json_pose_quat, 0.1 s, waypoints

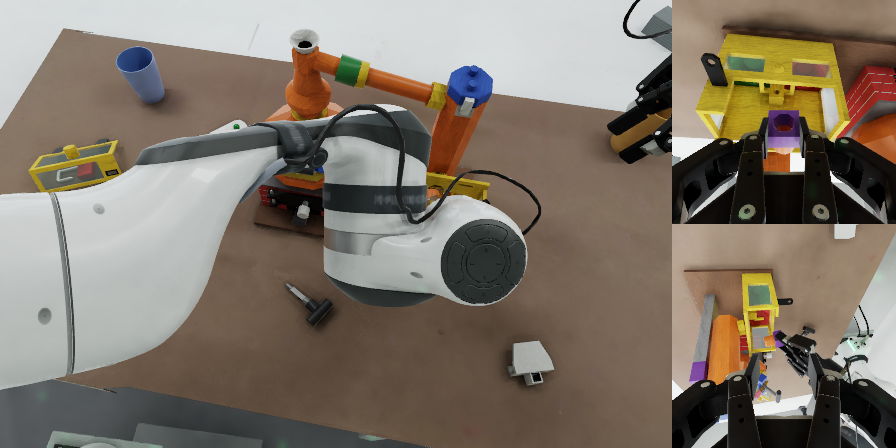R 526 -280 352, -19 50 -85, -98 -6 18, 48. L 488 -88 171, 58 1 -81, -6 100 -4, 30. Camera 140 4 763, 45 8 -89, 19 -98 1
{"right": {"position": [0.526, -0.280, 0.352], "rotation": [0.118, -0.684, 0.674, 0.252], "gripper": 0.048}, "left": {"position": [0.488, -0.088, 0.171], "rotation": [0.306, -0.035, 0.951, -0.008], "gripper": 0.030}}

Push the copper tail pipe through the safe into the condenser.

{"right": {"position": [0.527, -0.280, 0.352]}, "left": {"position": [0.508, -0.098, 0.143], "rotation": [0.327, 0.007, 0.945, -0.001], "gripper": 0.000}}
